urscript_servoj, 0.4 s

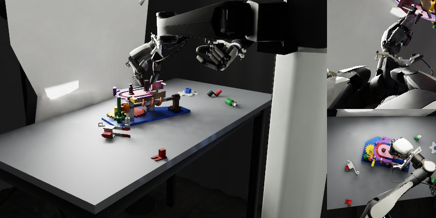R joints -56 -37 65 -73 73 -145, 381 -181 232, 75 66 7, -58 71 -40, 30, tips -12 -100 80, -12 -44 85, -23 -74 14, -41 -74 7, -58 -73 -5. L joints 9 -124 112 61 90 -15, 505 -3 125, -7 -5 -100, 79 61 -9, 24, tips 13 -97 78, 13 -47 77, 18 -72 14, 35 -73 4, 53 -71 -3. Camera -527 1046 492, 64 -71 -31, -74 -67 0
servoj([-0.9785, -0.6510, 1.1275, -1.2824, 1.2728, -2.5375]) # right
rq_move(176) # right
set_thumb([-0.012, -0.100, 0.080]) # right
set_index([-0.012, -0.044, 0.085]) # right
set_middle([-0.023, -0.074, 0.014]) # right
set_ring([-0.041, -0.074, 0.007]) # right
set_little([-0.058, -0.073, -0.005]) # right
servoj([0.1491, -2.1597, 1.9549, 1.0603, 1.5727, -0.2557]) # left
rq_move(189) # left
set_thumb([0.013, -0.097, 0.078]) # left
set_index([0.013, -0.047, 0.077]) # left
set_middle([0.018, -0.072, 0.014]) # left
set_ring([0.035, -0.073, 0.004]) # left
set_little([0.053, -0.071, -0.003]) # left

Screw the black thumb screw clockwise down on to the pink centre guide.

rq_move(162) # right
set_index([-0.012, -0.045, 0.085]) # right
servoj([0.1420, -2.1934, 2.0133, 1.0495, 1.5794, -0.2463]) # left
rq_move(171) # left
